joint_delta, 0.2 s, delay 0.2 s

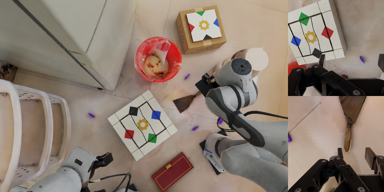R joints -17 -26 8 -163 4 131 71, 317 -366 158, -9 0 -100, 99 12 -9, 43. L joints -12 -45 6 -144 -8 100 5, 312 229 378, -1 -21 -98, 19 96 -21, 88. Camera 373 42 1100, 8 -11 -99, -49 -87 5

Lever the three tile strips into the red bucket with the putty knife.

R509632541418540761539501 L577486534540569436476500
